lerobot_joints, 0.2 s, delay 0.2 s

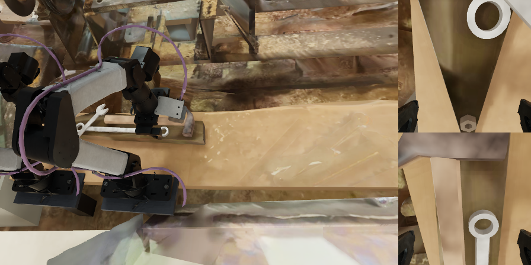R joints -11 76 39 -53 4 81, 184 -192 73, 0 -7 -100, -100 5 0, 89. L joints 2 72 40 -58 0 82, 177 150 85, 0 0 -100, -99 -16 0, 89. Camera -253 -547 886, 43 26 -87, 12 -97 -23
{"right_j1.pos": -11.2, "right_j2.pos": 75.8, "right_j3.pos": 39.1, "right_j4.pos": -52.8, "right_j5.pos": 3.6, "right_j6.pos": 81.5, "right_grip.pos": 99, "left_j1.pos": 1.5, "left_j2.pos": 71.9, "left_j3.pos": 39.6, "left_j4.pos": -57.8, "left_j5.pos": -0.1, "left_j6.pos": 82.4, "left_grip.pos": 99}

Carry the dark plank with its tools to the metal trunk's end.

{"right_j1.pos": -11.1, "right_j2.pos": 72.1, "right_j3.pos": 48.6, "right_j4.pos": -67.8, "right_j5.pos": 3.3, "right_j6.pos": 82.1, "right_grip.pos": 100, "left_j1.pos": 1.5, "left_j2.pos": 69.4, "left_j3.pos": 49.6, "left_j4.pos": -72.2, "left_j5.pos": -0.2, "left_j6.pos": 82.4, "left_grip.pos": 100}
